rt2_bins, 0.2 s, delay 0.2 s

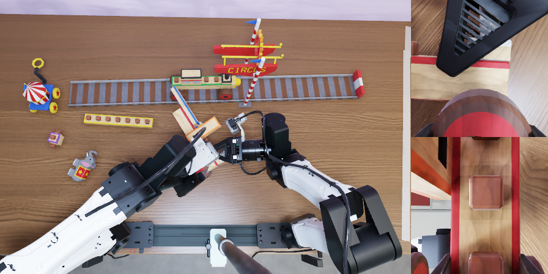R 220 -12 148, 1 97 -23, 13 -22 -97, 31. L 173 25 195, 30 -49 -82, -83 -56 3, 51. Camera 40 21 912, 28 -2 -96, 0 -100 2

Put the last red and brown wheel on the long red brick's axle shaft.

0 128 128 128 128 128 128 255 128 128 127 128 128 128 227
